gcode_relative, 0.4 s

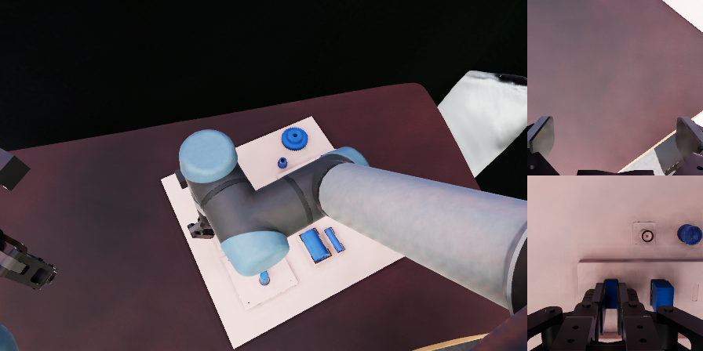R 419 19 38, 0 0 -100, 25 -97 0, 9. L 331 254 319, 3 -3 -100, -64 -77 0, 85. Camera 143 4 759, 46 -11 -88, -22 -98 0

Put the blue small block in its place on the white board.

T1 G91 G1 X0.0 Y0.0 Z0.0 A0.0 B0.0 C0.0 S2.3
T2 G91 G1 X0.0 Y0.0 Z0.0 A0.0 B0.0 C0.0 S85.0
